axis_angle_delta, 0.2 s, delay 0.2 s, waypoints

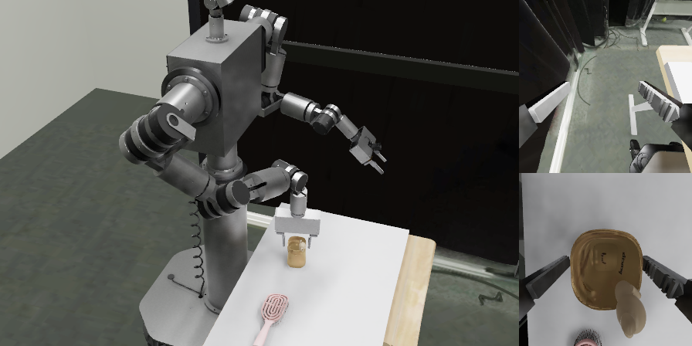R 299 -38 67, -4 14 -99, 97 24 0, 78. L 493 449 128, 72 5 -69, 5 -100 -2, 78. Base. Head 0 60. Camera 695 -1478 1376, -28 77 -56, 94 34 0

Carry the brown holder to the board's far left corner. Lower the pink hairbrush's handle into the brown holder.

right position: 0.2 -1.3 4.8; rotation: -0.51 -0.17 -0.84 0.5; gripper: 6.0
left position: -3.7 -6.4 0.0; rotation: -0.83 0.29 0.47 22.2; gripper: 7.7
base: 0.0 0.0 0.1
head: 0.0 -0.1
